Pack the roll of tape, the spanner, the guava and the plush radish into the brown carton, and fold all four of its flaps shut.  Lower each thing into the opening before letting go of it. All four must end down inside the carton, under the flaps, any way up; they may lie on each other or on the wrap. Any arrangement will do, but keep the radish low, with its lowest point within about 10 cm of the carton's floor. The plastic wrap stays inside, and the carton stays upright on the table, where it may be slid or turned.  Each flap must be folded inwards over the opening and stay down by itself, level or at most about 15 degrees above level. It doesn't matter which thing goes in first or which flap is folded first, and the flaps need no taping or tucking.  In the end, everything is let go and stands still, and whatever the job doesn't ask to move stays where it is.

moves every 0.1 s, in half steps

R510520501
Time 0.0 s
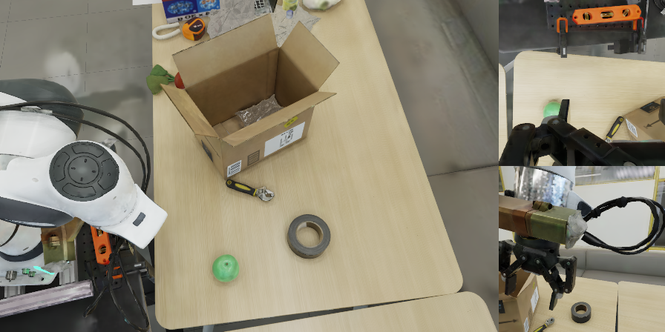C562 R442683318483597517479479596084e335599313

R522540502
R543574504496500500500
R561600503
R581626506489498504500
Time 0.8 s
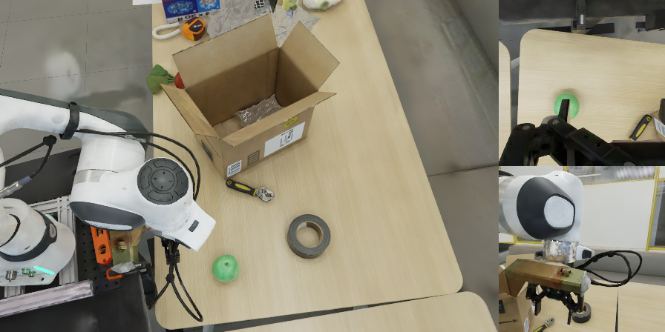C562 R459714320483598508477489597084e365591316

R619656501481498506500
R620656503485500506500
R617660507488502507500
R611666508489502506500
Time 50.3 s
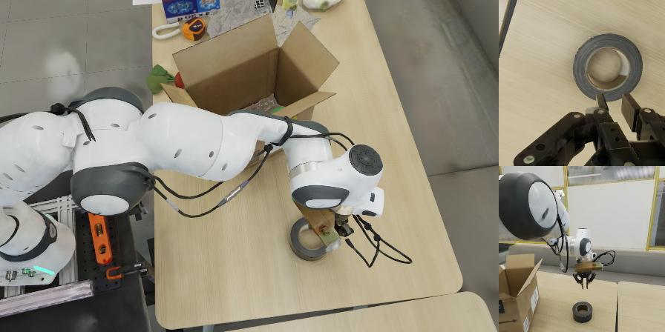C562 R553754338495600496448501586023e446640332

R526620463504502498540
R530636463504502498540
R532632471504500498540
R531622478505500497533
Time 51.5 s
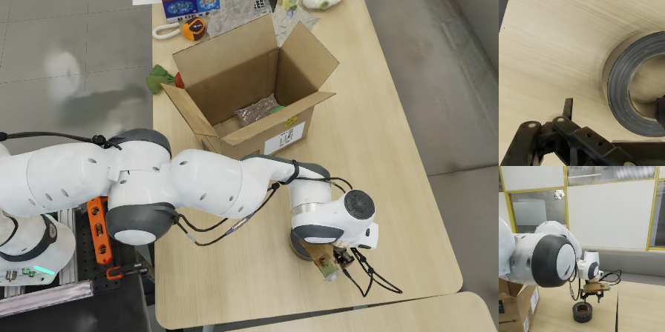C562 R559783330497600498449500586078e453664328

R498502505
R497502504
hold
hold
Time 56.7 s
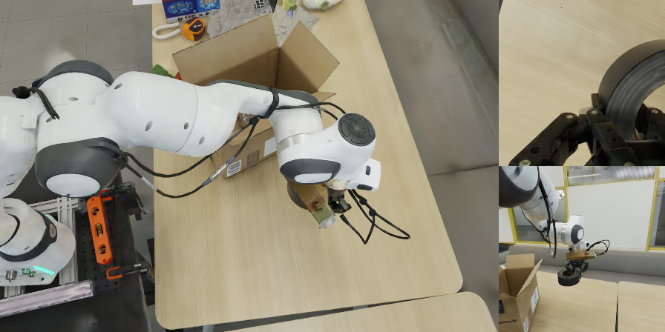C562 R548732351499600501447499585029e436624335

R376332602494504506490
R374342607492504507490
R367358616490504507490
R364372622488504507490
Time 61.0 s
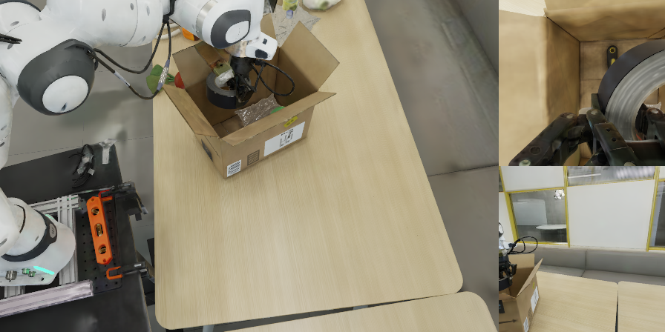C562 R493733422491597477450515585029e419618363

R513674502
R511684503
R511688503
R512676505
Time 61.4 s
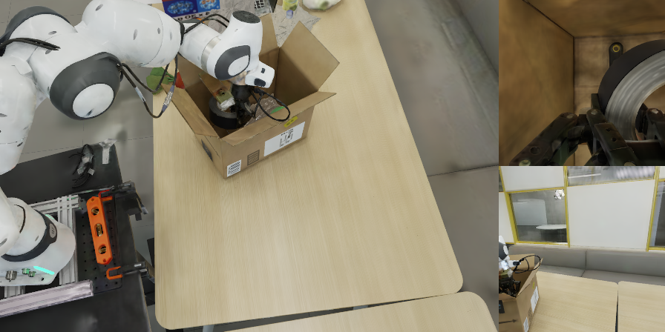C562 R492759421491597477450515585029e425628367

R514662508
R517632511
R519608515
R522582515
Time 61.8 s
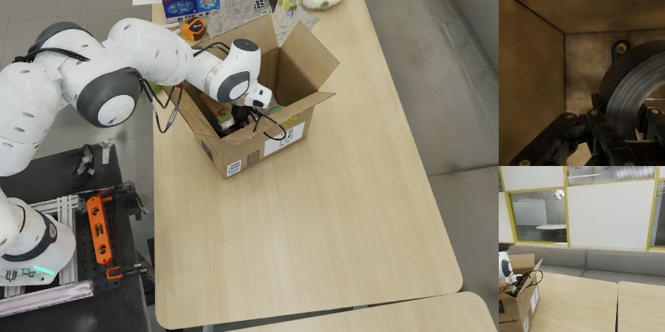C562 R492778420490597478450515585029e429639371

R522566515
R519554515499500494490
R518550513499500494490
R516538512
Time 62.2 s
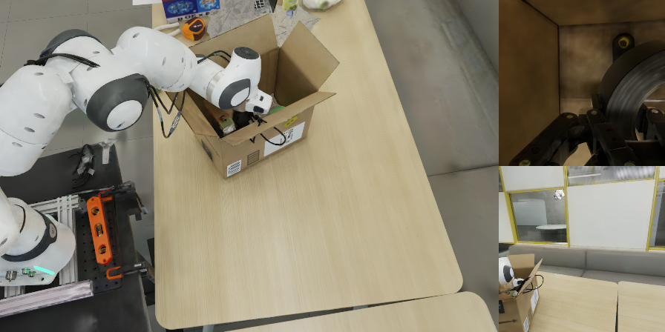C562 R492785421491597478450514585029e431644372

R515526510
R515516510498500496518
R514512508498500496518
R513512507498500496518
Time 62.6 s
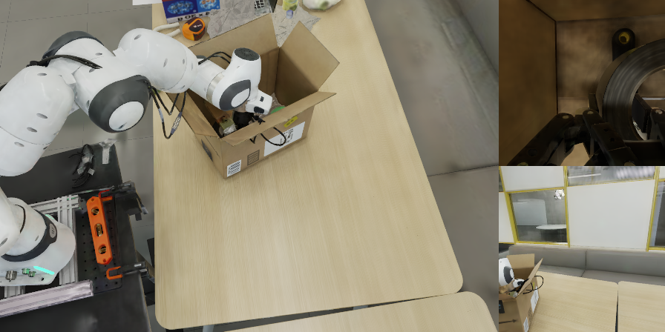C562 R493786422491597478450514585039e431646373

R509514504496500497512
R507516501
R502516499
R501512497
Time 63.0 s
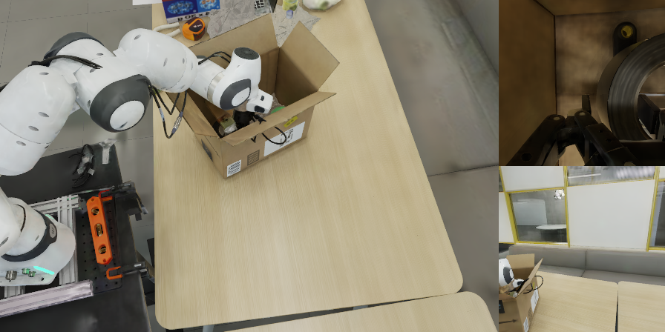C562 R494787422492597478450516585047e431647374

R501506497
hold
R501496497
R501496497
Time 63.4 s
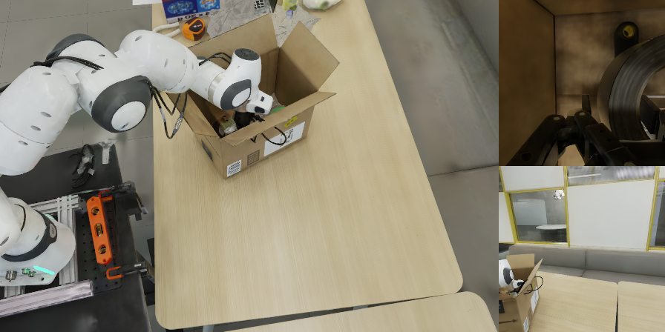C562 R494788422492597477450516585047e431649374

R501496497
R501496497
R501496497
R499496498
R499496498
R499496498
R499496498
R499496498
R500496500
R500496500
R499496498
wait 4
R496500500
R496500500
R496500500
R496500500
R496500500
R496500500
R496500500
R496502500
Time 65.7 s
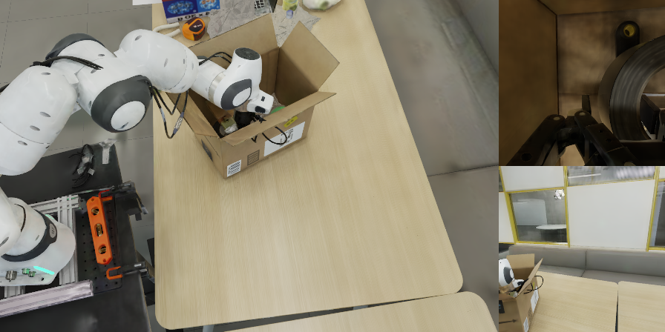C562 R495788422492597477450517585047e431648374

R496502500
hold
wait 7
R503478501
R503456501
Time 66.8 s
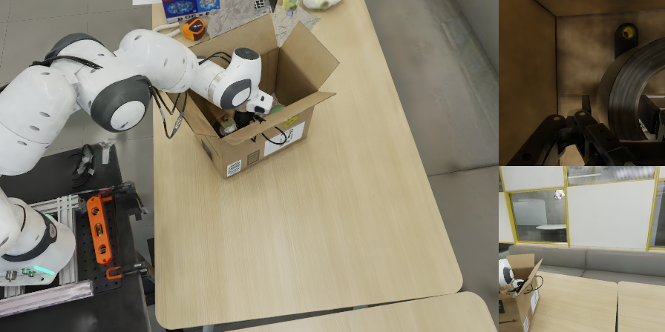C562 R494787422492597477450516585047e431647374

R500418500
R498388496
R494352494
R492328493
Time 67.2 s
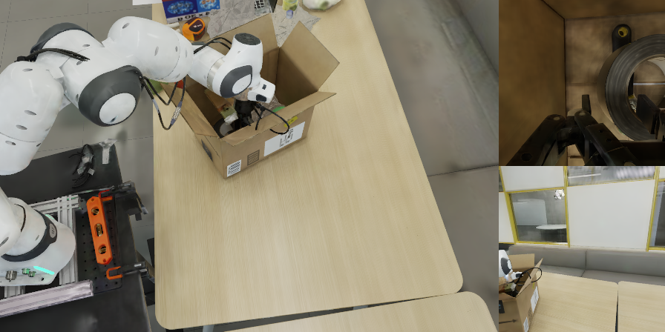C562 R496772423493597477451517585047e428638372

R490316490
R486314492
R476324502505482504537
R465334515510466506537
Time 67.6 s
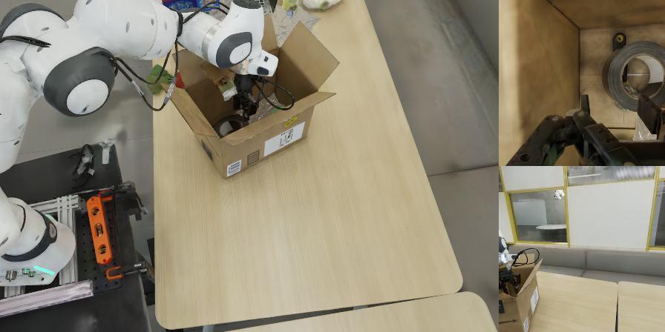C562 R496744423495597477448517584054e421623366

R445344537513450507534
R430350552513440507526
R413360570514432504518
R405370584514424504509
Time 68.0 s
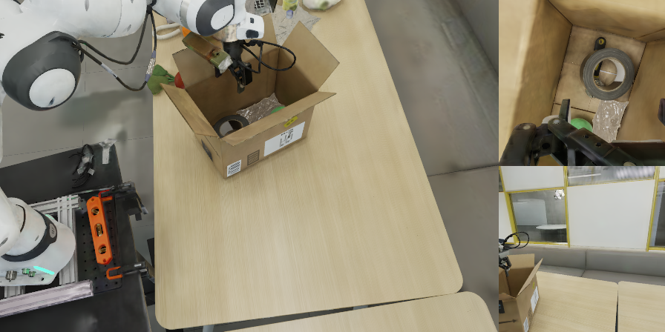C562 R487721433499599483426511566084e412611361

R394390594512416500500
R391408601511410499500
R389440606509406495500
R392466607508404493500
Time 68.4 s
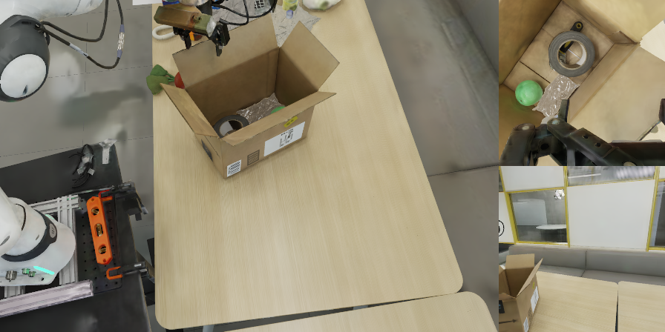C562 R469707448506599489405509529084e403605358

R399502607509402491500
R404530607508402489500
R409566604507402487500
R412590602504402486500
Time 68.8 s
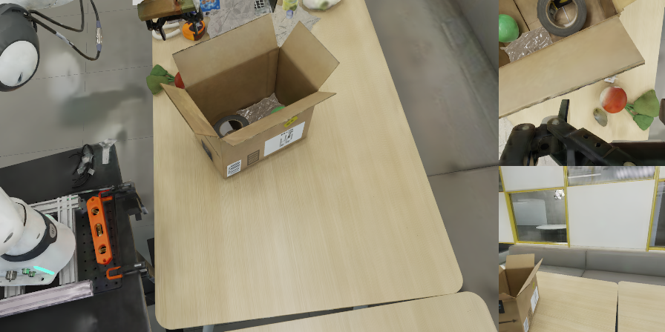C562 R453710463515599497403515481084e399604361

R421622598501404486500
R427644597500408484500
R440662590499416485500
R448674585499422485500
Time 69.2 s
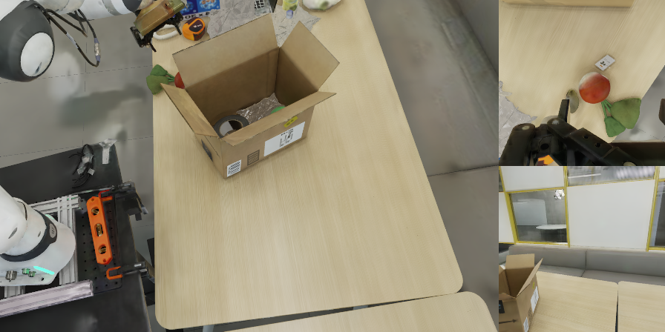C562 R440729474524597504422522441084e400610369

R463680579497428486500
R476684572497434486500
R491684571497440486500
R503684572497444486500
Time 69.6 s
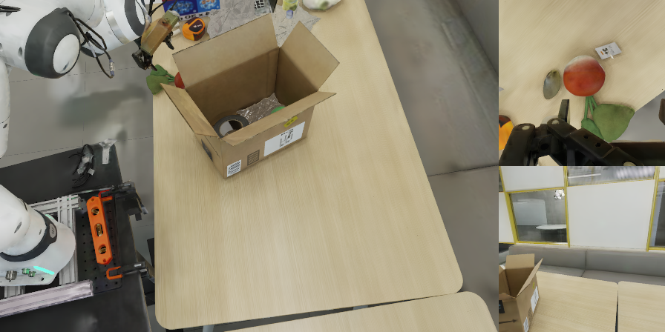C562 R433754479528595510447524418084e404622380

R519666569497454486500
R528650564500460487500
R534614559501474490500
R536586553502482492500
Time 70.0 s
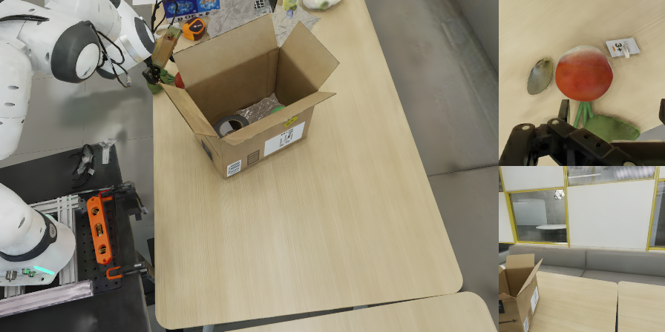C562 R434774483530595513463524410084e406636389

R529552546503490494500
R524530539504492495500
R516516534504494495500
R514512529503494496500
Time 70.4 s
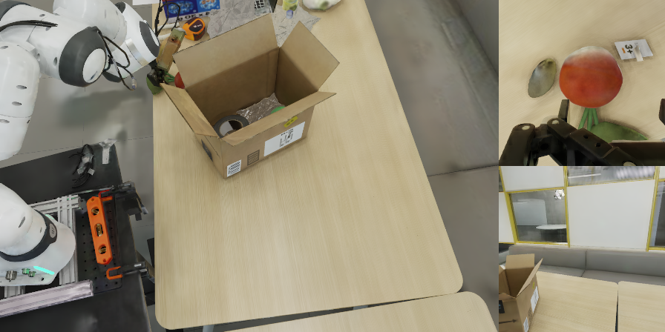C562 R436778486531594514465525410084e406641391

R513512527503496496500
R512514523
R509516520
R505514513
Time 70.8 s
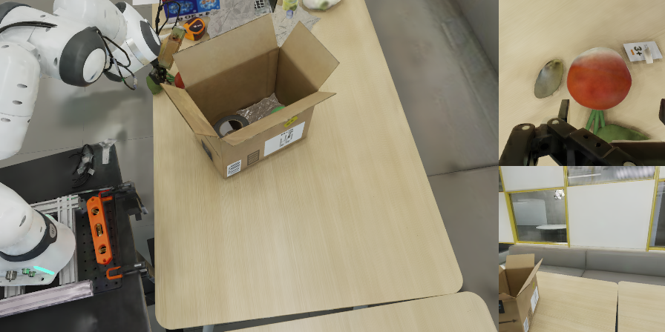C562 R437779488532594515467526409084e406642392

R502510508
R502504504
hold
R499496498
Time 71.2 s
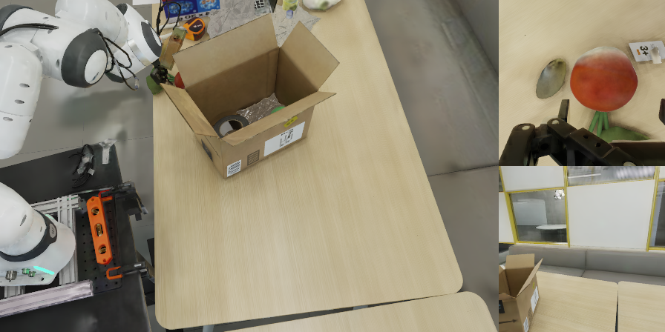C562 R438780489532593516468526409084e406644393

R498496496
R497496495
R497496495
R497496495
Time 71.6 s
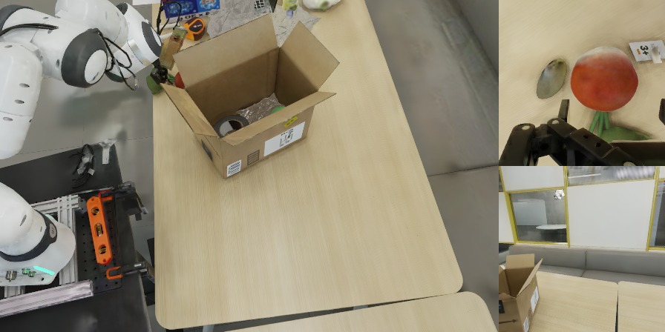C562 R438780489532593516467526409084e406644393

R497496495
R497496495
R497496495
R497496495
R497496495
R497496495
R497496495
R498498496
hold
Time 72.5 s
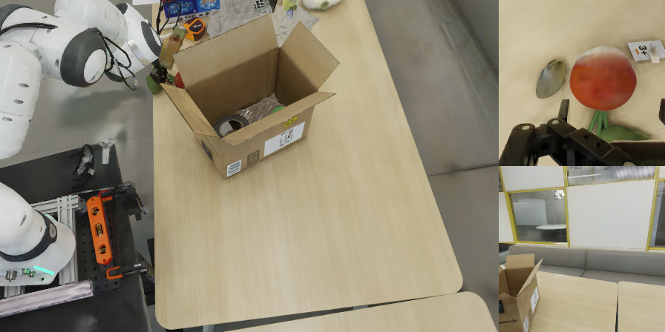C562 R437780489532594515467526409084e406644392

hold
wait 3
R513512502497500495500
R524524507497498490500
R534536509495498487500
